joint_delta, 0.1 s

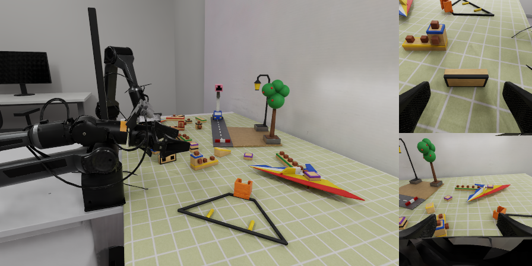R joints -1 -4 4 3 14 1, 185 -294 136, 98 0 -20, -1 -100 -5, 100. L joints -54 109 -36 31 -43 -14, 180 -96 35, 19 -85 -50, -98 -21 0, 93. Camera 32 -842 319, 35 89 -28, 93 -36 1

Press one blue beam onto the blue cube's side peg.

L493516483491512504499
